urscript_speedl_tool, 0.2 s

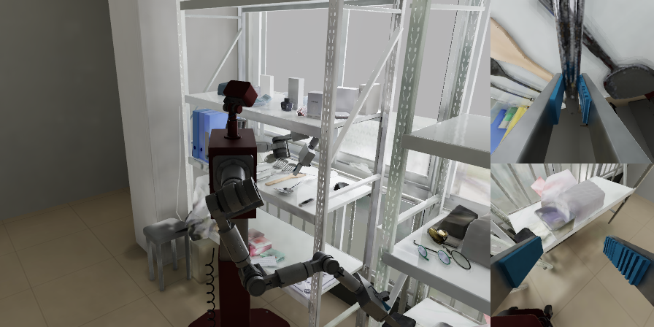R 502 931 1017, 74 67 0, 1 -2 -100, 74. L 280 758 1928, -47 88 5, -5 3 -100, 17. Base. Head 50 46. Camera 825, 0 34 94, 100 0 0

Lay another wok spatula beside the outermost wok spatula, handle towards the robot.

speedl(in_tool([0.000, 0.000, 0.000, 0.00, 0.00, 0.00]), a=5) # right
rq_move(0) # right
speedl(in_tool([0.037, 0.148, -0.016, -0.41, 0.00, -0.89]), a=5) # left
rq_move(255) # left
set_base([0.000, 0.000, 0.00])
set_head([0.00, 0.00])
